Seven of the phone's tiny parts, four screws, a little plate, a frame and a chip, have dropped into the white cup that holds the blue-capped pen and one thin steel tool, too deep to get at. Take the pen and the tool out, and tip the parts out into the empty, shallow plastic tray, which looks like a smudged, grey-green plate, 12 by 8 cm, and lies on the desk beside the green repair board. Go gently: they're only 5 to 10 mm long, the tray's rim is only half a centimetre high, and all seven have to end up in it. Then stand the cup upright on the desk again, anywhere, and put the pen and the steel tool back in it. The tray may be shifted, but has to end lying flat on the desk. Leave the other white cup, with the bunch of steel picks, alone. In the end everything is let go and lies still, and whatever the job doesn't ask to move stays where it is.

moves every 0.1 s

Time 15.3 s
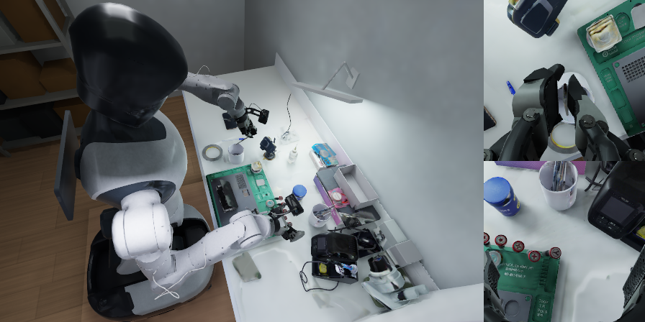C555 R556716335575557534542500409121e441715290 L517722443542590491480500402003e420665483

L501498500
L501498500
L501498500
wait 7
R492503513500495500500 L497500512
R485506526501490499500 L495500524
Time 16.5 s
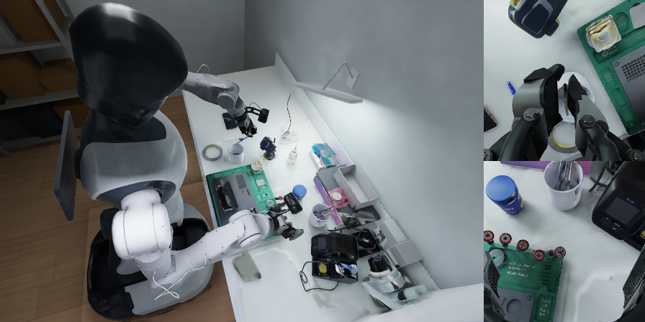C555 R554717338574556538546500411121e441715290 L517721445542590490479499402003e419664484

R480507532501488499500 L493501533
R487506519500493500500 L495501521
R487505520500493500500 L495501520
R484506527501490499500 L494501524
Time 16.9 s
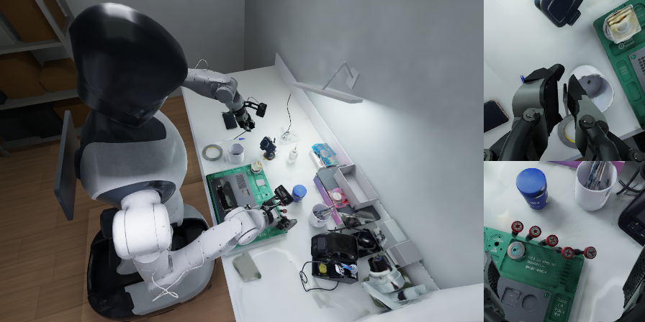C555 R548719348569555547556500417121e438715289 L515721454542590490479499402003e414660486

R480508532501488499500 L492502533
R487506519500493500500 L495501521
R487506520500493500500 L495501521
R484507527501490499500 L494501525
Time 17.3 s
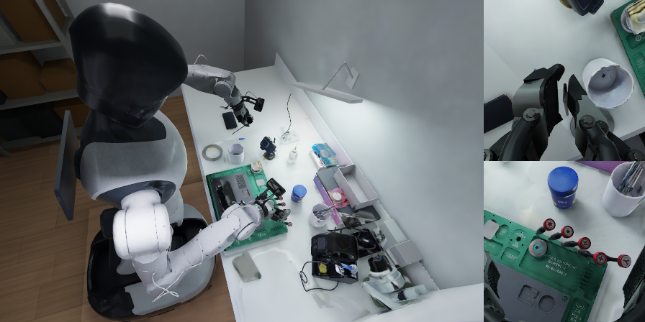C555 R543720356564554555565500424121e437715288 L513721461542590490479499402003e410658487

R480509532501488499500 L492501533
R487506519500492500500 L494501521
R487506519500492500500 L495501520
R484506526500490500500 L494501524
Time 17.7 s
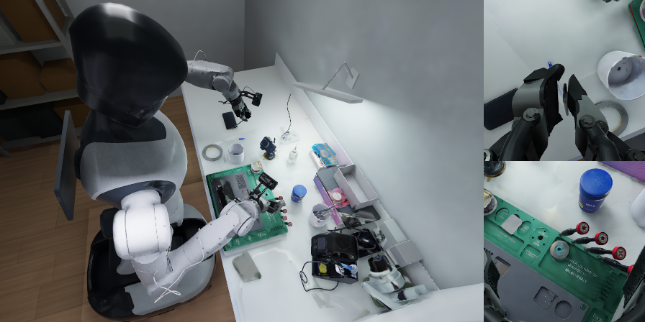C555 R536723368555553564576500435121e437714287 L510722472542590490479499402003e407654487

R480508532501489500500 L492501533
R489504520501493499500 L495501521
R488505520500493499500 L497501509e497503499
R485506527500490499500
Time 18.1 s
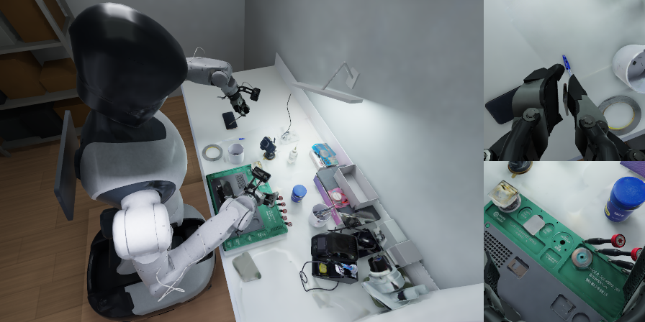C555 R530726377547552571583500445121e438715288 L509721479542590491480500402003e404653487

R481508533501488500500
R489505520501493500500
R489504520501493500500
R485506527501490499500
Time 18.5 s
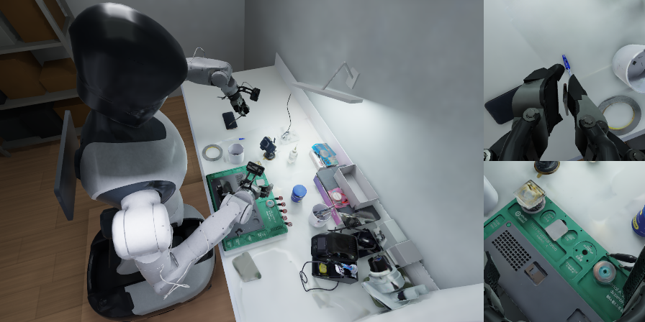C555 R525728387538551577590500456121e441715290 L509722479542590491480500402003e404653487

R482507533501489499500
R489505521501493500500
R489504521501493500500
R486506527501491499500
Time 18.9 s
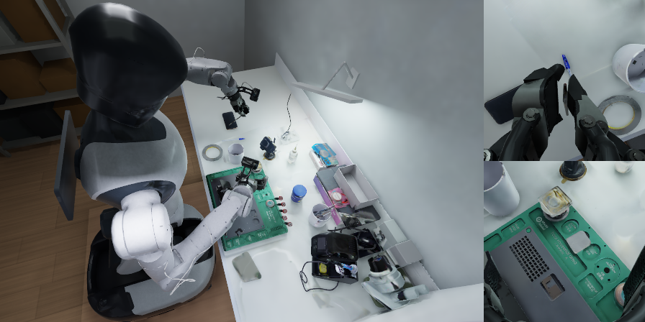C555 R519731397529550582594500467121e444715292 L508722479542590491480500402003e404654487

R482507533501489499500
R489505521501493500500
R490504521501493500494
R486506527501491500494
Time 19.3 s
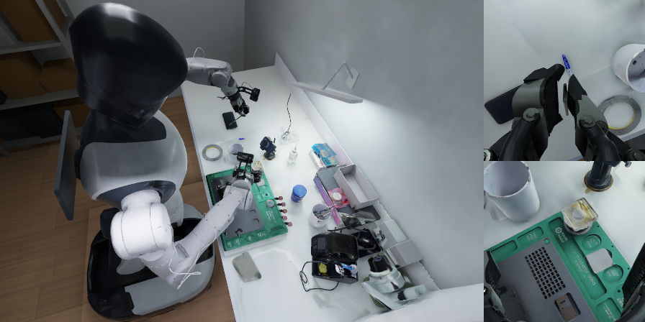C555 R514733406520549585597500477120e447716296 L508722479542590491480500402003e404654487

R482508533501489500495
R489505521501493500500
R490505521501493500500
R487506527501491499500
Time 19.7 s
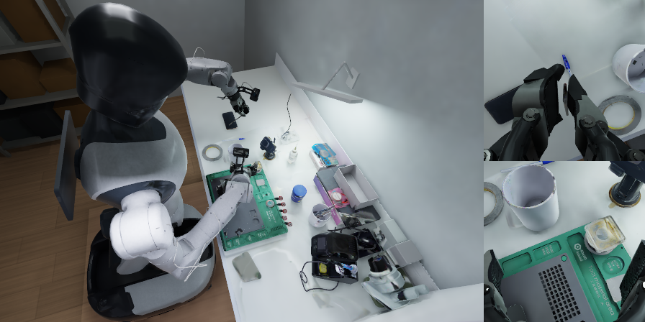C555 R508736417508548588600500491115e451715301 L508722479542590491480500402003e404654487

R484507531501490499500
R489504522501494500500
R492504517500495500495
R492504517500494500495
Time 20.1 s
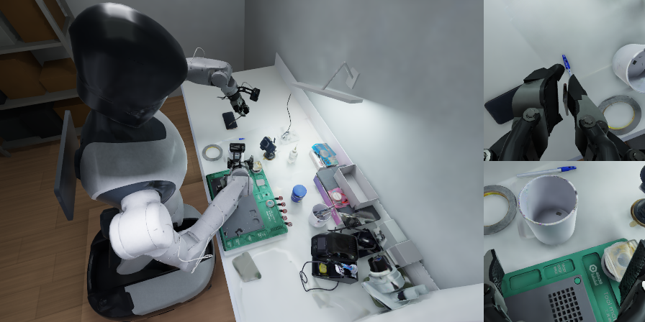C555 R503739426500547588600500500113e455715307 L509722479542590491480500402003e404654487

R492503516501495500500
R494502513501496500500
R494502510500496500500
R496501509
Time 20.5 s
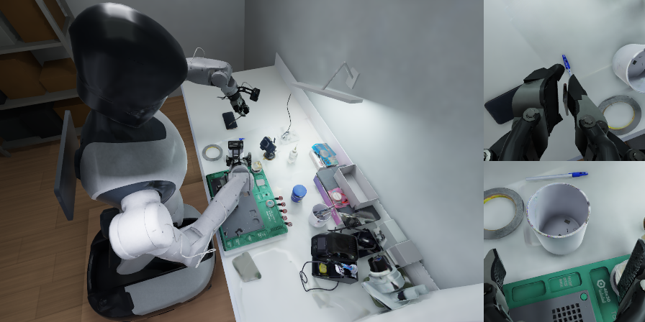C555 R501740430495547588600500506111e457714310 L509722479542590491480500402003e404654487

R497500508500498499500e509498501
R497501507e510498499
R498502505500498499500
R497503504500498500500
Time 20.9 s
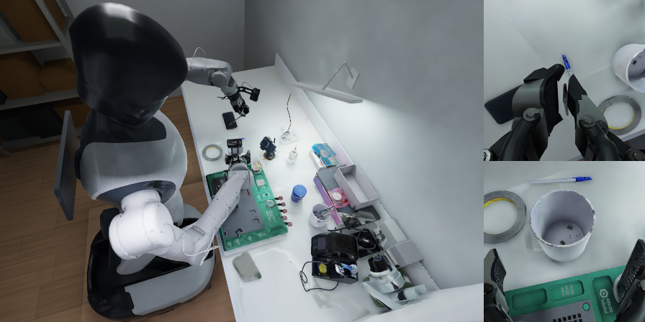C555 R500740433493546588600499508111e460713311 L509722479542590491480500402003e404654487

R497502505500498500500
R498500504
R499499502
hold
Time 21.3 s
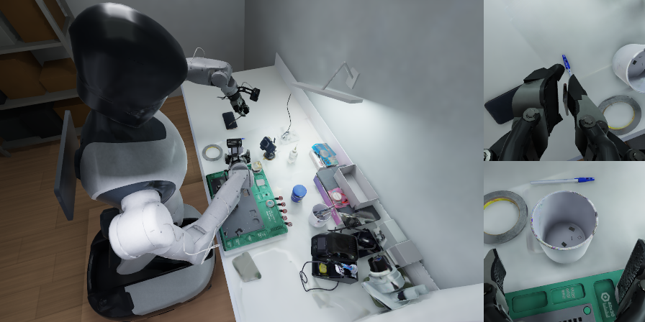C555 R499741434492546588600499509111e461713312 L509722479542590491480500402003e404654487

hold
R499508509502499500500
R499516517503500501500
R498522519503500501493
R498521520503500500493
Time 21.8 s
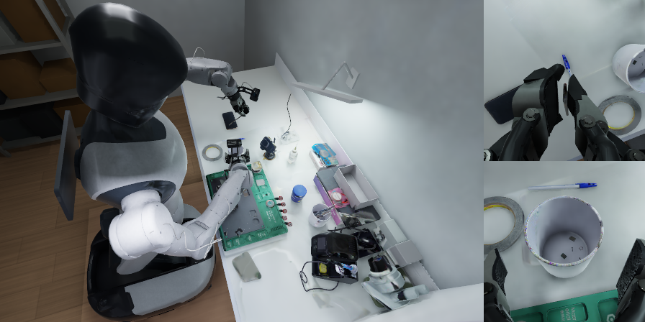C555 R499747440491542590600499510107e463712316 L509722479542590491480500402003e404654487

R498523518
R498522518
R499519514
R500515511
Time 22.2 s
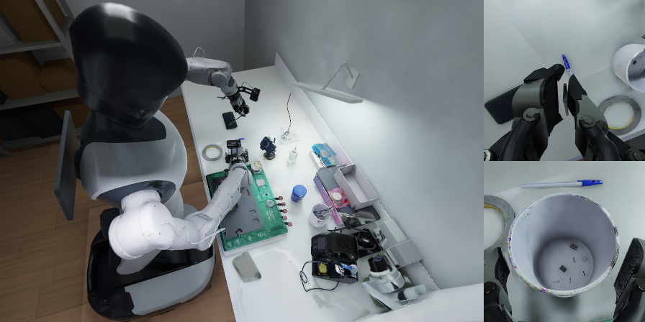C555 R498755446491541591600499510105e465709322 L509722479542590491480500402003e404654487

R500510508
R500507506
R500504504
R500503502
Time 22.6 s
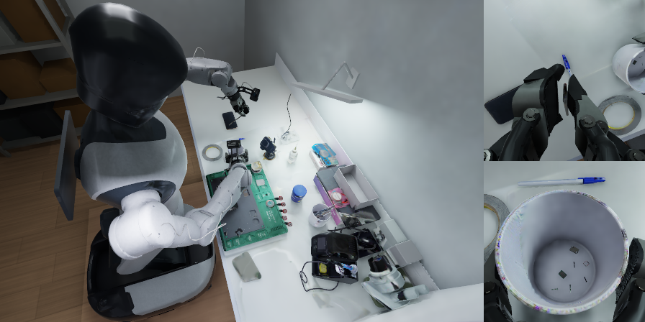C555 R498758448491542591599499510105e466708325 L509722479542590491480500402003e404654487

R500501501500500500460
R501500501500500500460
R501500501500500500460
R500500500500500500460
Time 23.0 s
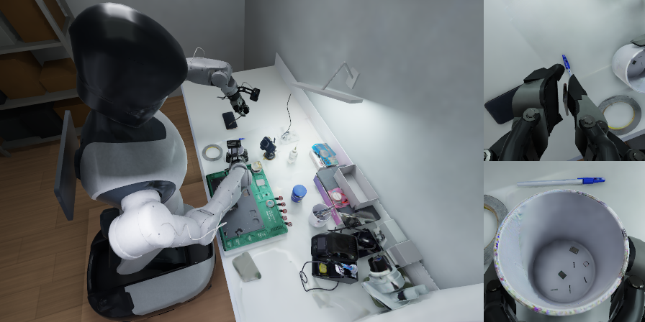C555 R498758449491542591599499510094e466708325 L509722479542590491480500402003e404654487

R500500500500500500460
R500495500
R500490500
R500479501
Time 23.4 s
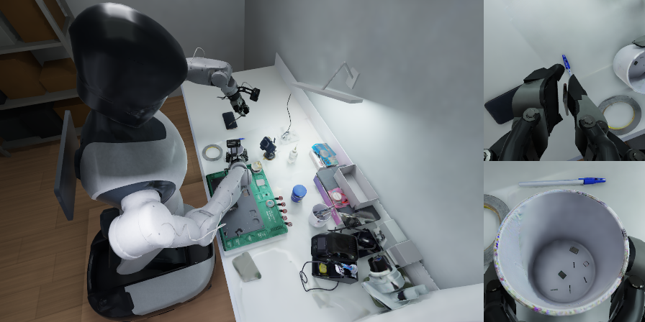C555 R497756448491543590599499510094e466708324 L509722479542590491480500402003e404654487

R501470501e501503491
R502462494500501500490e499505485
R503461485498501499490
R503459482499502500490
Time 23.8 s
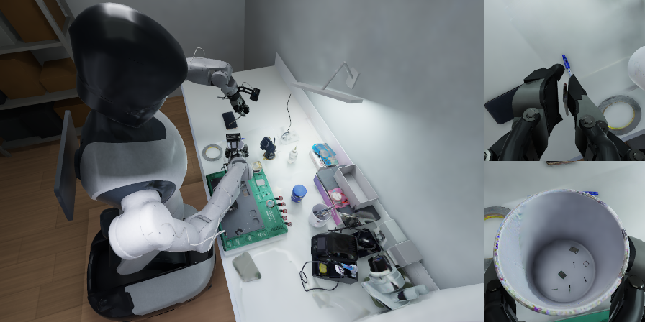C555 R498745446492545589600500509094e465710320 L509722479542590491480500402003e404654487

R503460482499502500490
R502475490
R502489498
hold
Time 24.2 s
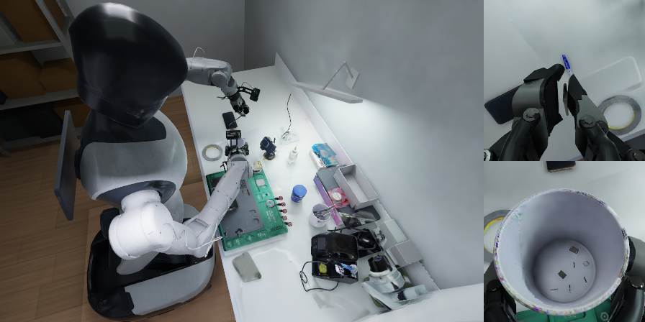C555 R498735441493546588600500508094e463711316 L509722479542590491480500402003e404654487

hold
R501498500
R501498500
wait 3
R504498486499503503490
R509498471498506507490
R512498464497508508490
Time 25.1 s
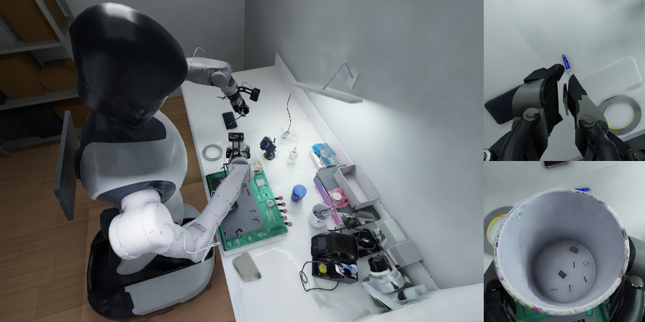C555 R501734434495548588600506502094e461713313 L509722479542590491480500402003e404654487

R508500476498506505490
R507498477499506505490
R508498470498507508490
R511498464497508508490
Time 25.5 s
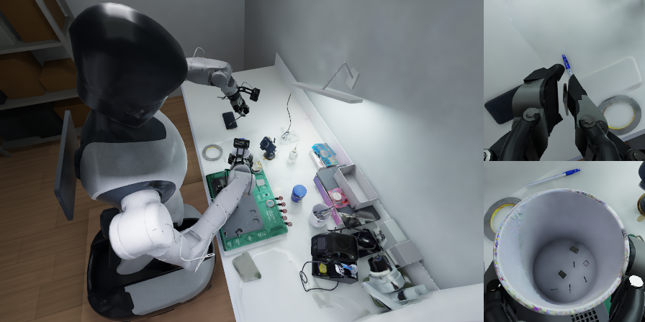C555 R504733423499550587598516492094e457714306 L509722479542590491480500402003e404654487

R508499476498505505490
R507499477498505505490
R509498470498507507490
R512498464498508508490
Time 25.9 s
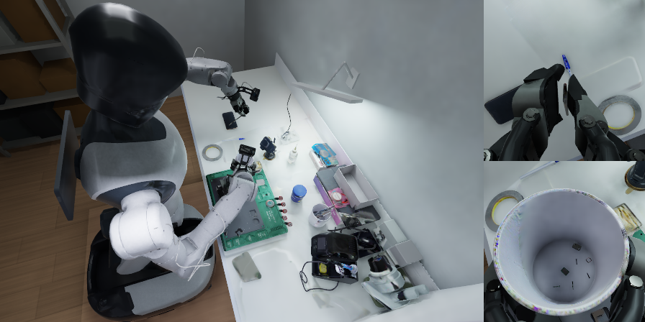C555 R508732412501552585595525483094e454715301 L509722479542590491480500402003e404654487

R507499476498505505490
R507499476498506505490
R508498470498507508490
R512498463497508508490
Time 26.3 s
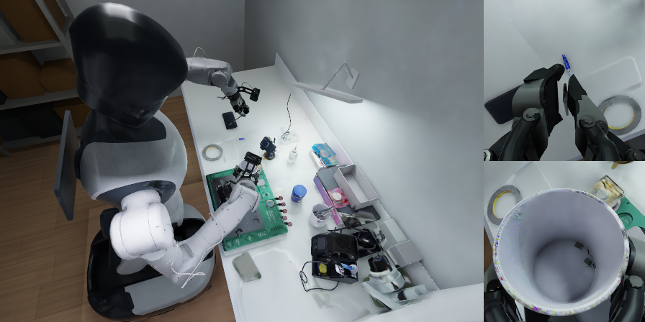C555 R510731402503555584591533475094e452715296 L509722479542590491480500402003e404654487

R508499476498505505490
R507499477498506505490
R507499470497508508490
R510499464497508508490
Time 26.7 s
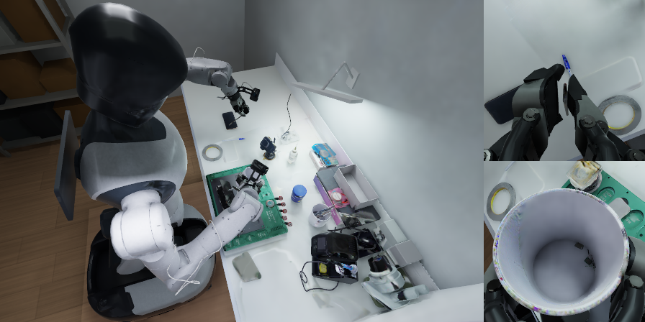C555 R514731389506558581583542464094e450715291 L508722479542590491480500402003e404654487

R509500464498509508490
R508501463497510509490e499495475
R505502467497508509490e503494473
R505504466497508508490
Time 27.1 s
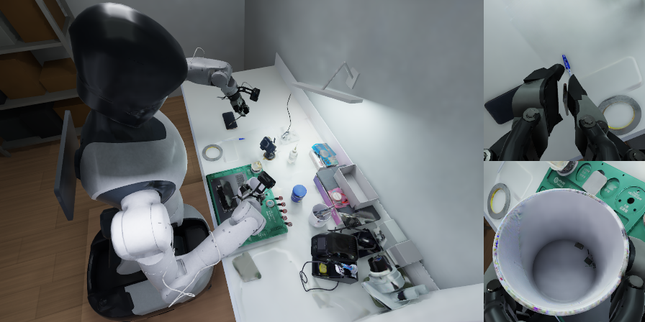C555 R517731375509562578572551452094e449713283 L508722479542590491480500402003e404654487

R504504463497510510490
R502504471497508508490e499492476
R501505472498509508490e499490472
R499508465497510511490
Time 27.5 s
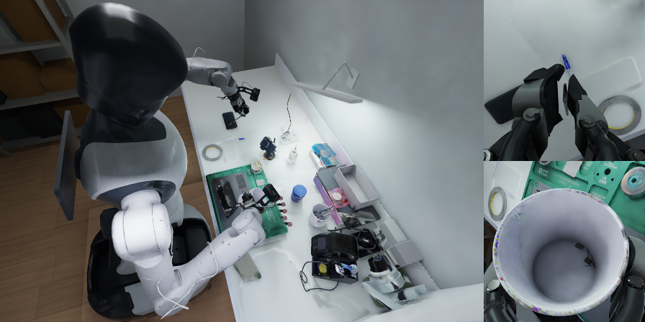C555 R518732363510565575557558442094e447711274 L508722479542590491480500402003e404654487

R499507473497507508490
R497507475498508508490e493490478
R493509470498512511490e489487474
R491515463496513513490
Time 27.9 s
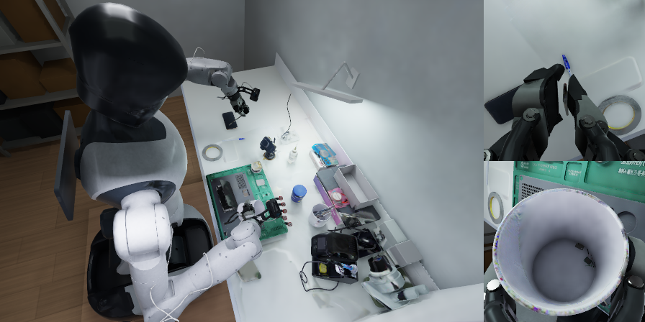C555 R516735351511569572538564433094e442707266 L509722479542590491480500402003e404654487

R488515467498513513490
R485516470498513514490
R484516471498514514490e478486482
R484516472499514513490e478484481
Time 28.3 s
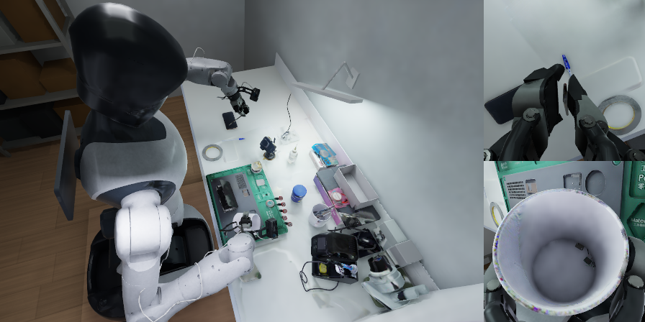C555 R512740341512571569514567428094e435704262 L509722479542590491480500402003e404654487

R483518469498513513490
R482518470498513514490
R483516471499513514490
R484515474499512513490
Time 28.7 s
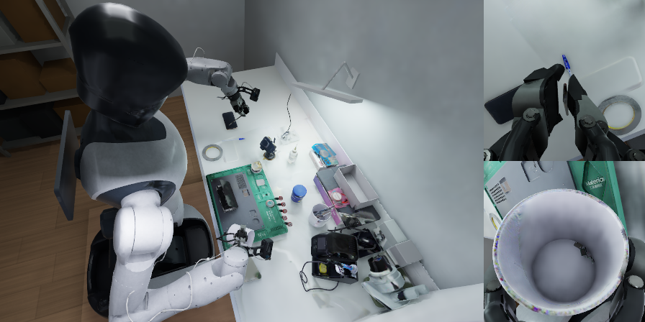C555 R505747328511576564485565426094e425699259 L509722479542590491480500402003e404654487

R487514478499511511490e485489493
R489511483499509509490e489489492
R493507488498504505490
R494505491499503503490
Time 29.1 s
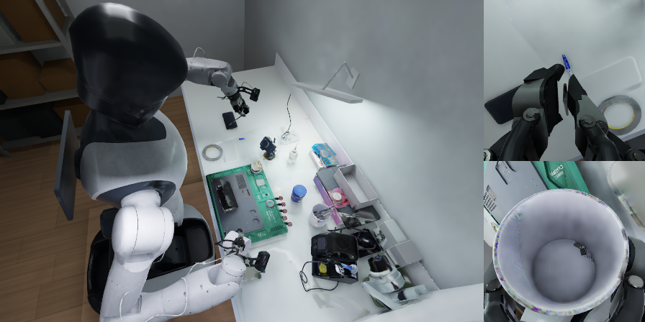C555 R501750322509578562470562427094e421697257 L509722479542590491480500402003e404654487

R494505491500504504490
R494506491500505505490
R496505492500504504490
R496504494500503503490e498494494
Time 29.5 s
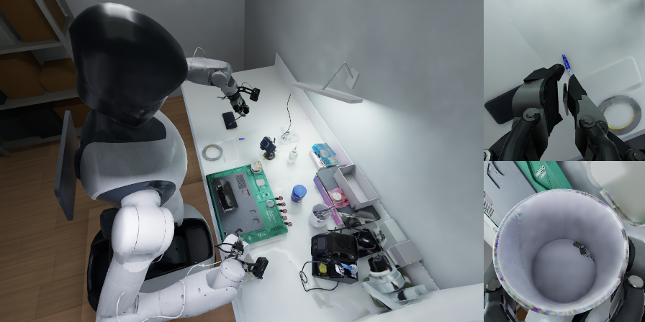C555 R500752319509578562463560430094e419696257 L509722479542590491480500402003e404654487

R495504494500503503490e499494494
R494505492499502503490
R496505493499502503490
R498503496
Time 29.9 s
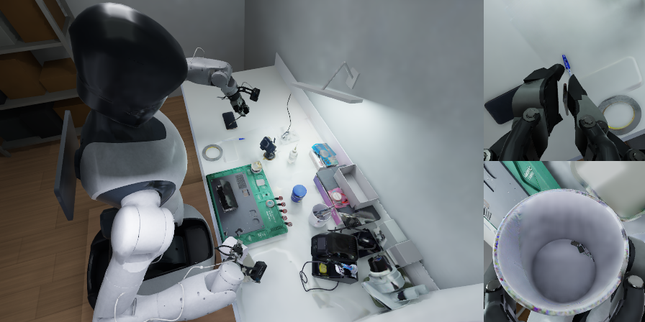C555 R498753316509579561459559430094e418694256 L509722479542590491480500402003e404654487

R498501499
hold
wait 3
R501502500502504505490
R503503500503508509490
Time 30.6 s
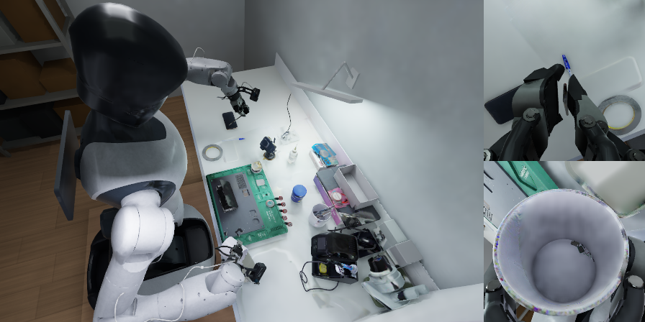C555 R498754316507579562453557433094e418695256 L509722479542590491480500402003e404654487

R506503500502509509490
R505503501503508509490
R505503502503508510490
R505504501503509510490
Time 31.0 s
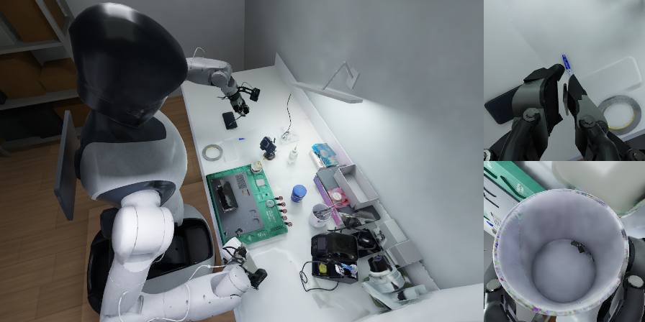C555 R499755316504578563439552440094e421697258 L509722479542590491480500402003e404654487

R505502501503508508490
R504503501503507508490e507502499
R504502500504504506490e509500495
R502503498504501505490
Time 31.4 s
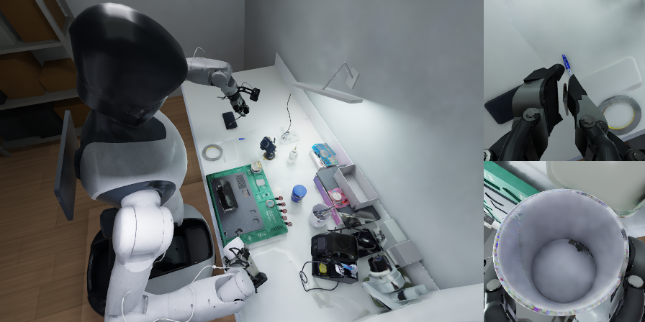C555 R501756316501574567427547450094e424699258 L509722479542590491480500402003e404654487

R502503498505500504490
R502502498505500503490
R502502498503500503490
R501501498503499502490e509495490
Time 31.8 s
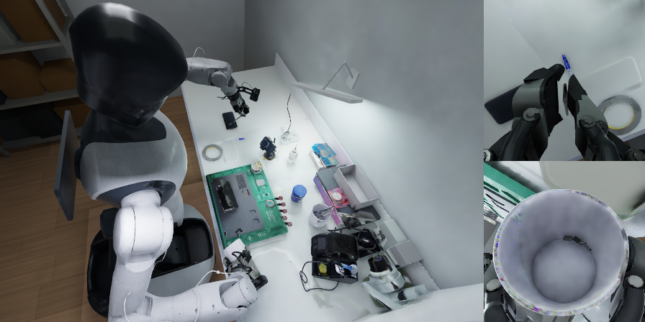C555 R501757315498570571425546453094e426699258 L509722479542590491480500402003e404654487

R501500499503499502490e509493489
R500503497501500503490
R501502498502500503490
R502500499503500502490
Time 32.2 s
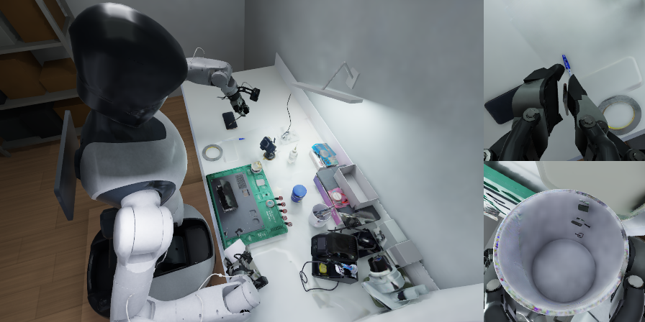C555 R501757315495567574423545455094e429697255 L509722479542590491480500402003e404654487

R502499499503500502490e508494491
R501499499503500502490e508492489
R500501497502499502490
R500501497502499502490
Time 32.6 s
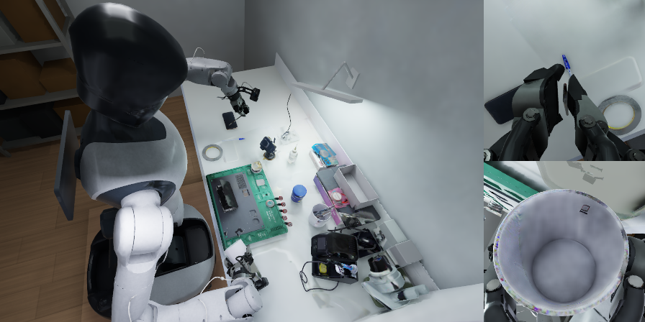C555 R502757315494563577422545457094e432696252 L509722479542590491480500402003e404654487

R501500499503499502490
R501499499503500502490
R501499499503500503490e509492491
R502499499503500503490e511491489
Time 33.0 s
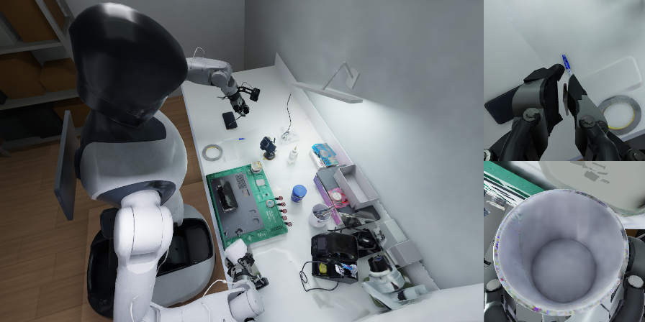C555 R502756315492559580420544459094e434695251 L509722479542590491480500402003e404654487

R501500496502499502490
R501500497503499502490
R501499498503500503490
R502499498503500503490e511493492
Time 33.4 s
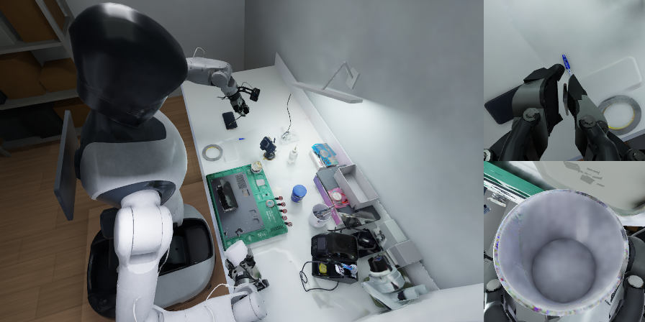C555 R502756314489555583419543461094e436693248 L509722479542590491480500402003e404654487

R501491499497499497490e502487488
R500486498490497490490
R501481499491494487490
R503484495492493486490
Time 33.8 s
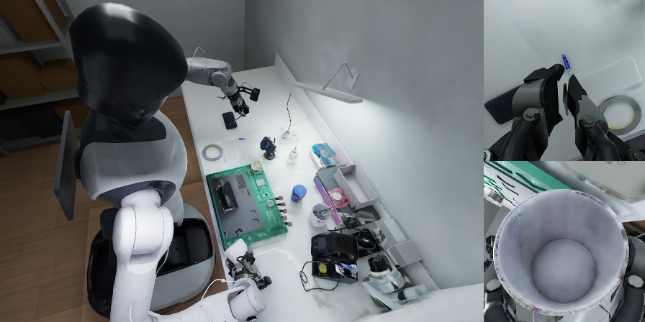C555 R503750313493564576427549452094e435688244 L509722479542590491480500402003e404654487

R507486492492492485490
R507486492492491485490e502480486
R508486492493491485490e503479486
R507486491493491485490
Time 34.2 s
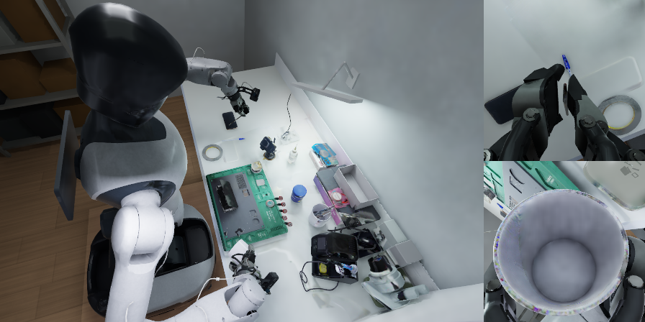C555 R507744310500572569445557439094e435681240 L509722479542590491480500402003e404654487

R507487491492491485490
R507486492492491485490
R508486492493491485490
R508486491493491485490
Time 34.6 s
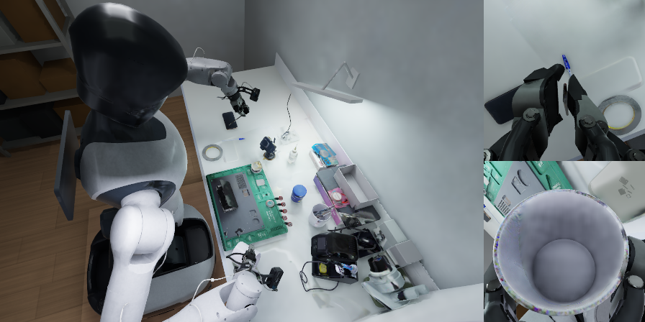C555 R510739307508578561467560427094e434677237 L509722479542590491480500402003e404654487

R504492494495495491490
R501497499498498497490
hold
hold
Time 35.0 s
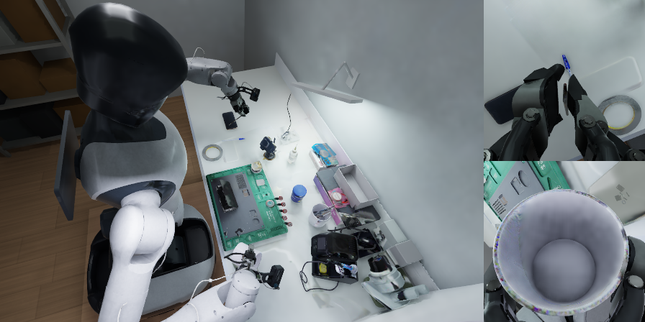C555 R511737306510580559472560425094e434675237 L509722479542590491480500402003e404654487

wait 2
R504498514501495495490
R507496529502489490490
R504495525501491492490
R505495525501491492490
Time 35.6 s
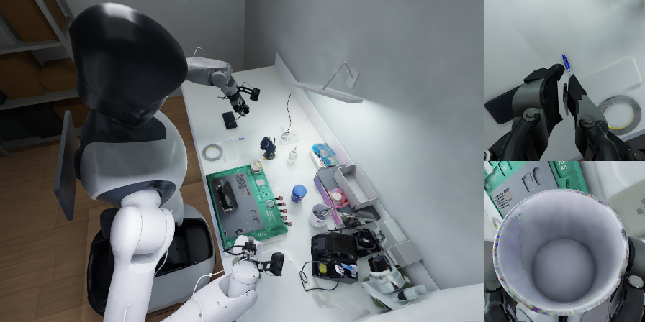C555 R513736315512578562487563423094e438676236 L509722479542590491480500402003e404654487

R507495531501488490490
R505495525501491492490
R505495525501491492490e516505503
R507495531502488490490
